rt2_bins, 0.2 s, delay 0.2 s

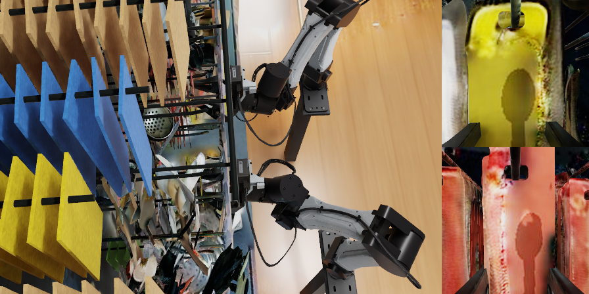R 349 -73 782, 93 0 37, 0 -100 1, 43. L 350 149 781, 93 -1 38, -1 -100 0, 43. Camera 327 534 1895, -2 -39 -92, -100 6 0

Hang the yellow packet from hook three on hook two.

0 128 128 128 128 128 128 255 128 128 128 128 128 128 255
